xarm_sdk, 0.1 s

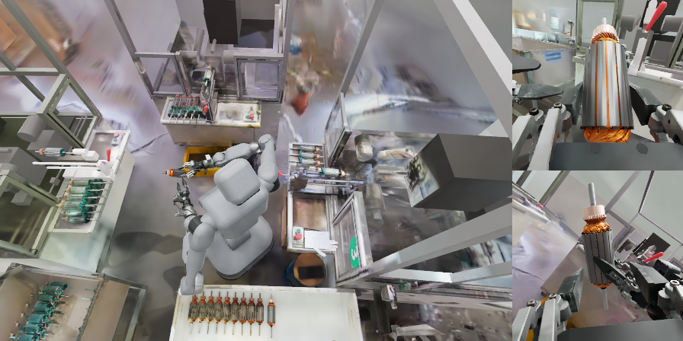R -465 -143 405, -95 30 12, 29 61 74, 62. L -532 -125 404, -31 -95 -1, -95 31 11, 53. Camera 440 -235 1852, -39 32 -86, 63 78 0
right.set_servo_cartesian([-465.2, -142.6, 404.9, 80.9, -41.4, -101.7])
right.set_gripper_position(599)
left.set_servo_cartesian([-531.7, -125.3, 403.8, 95.2, -83.4, -23.1])
left.set_gripper_position(511)

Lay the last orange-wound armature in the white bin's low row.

right.set_servo_cartesian([-465.1, -142.7, 404.8, 80.9, -41.4, -101.7])
right.set_gripper_position(595)
left.set_servo_cartesian([-532.5, -125.6, 405.4, 94.7, -83.4, -22.7])
left.set_gripper_position(117)
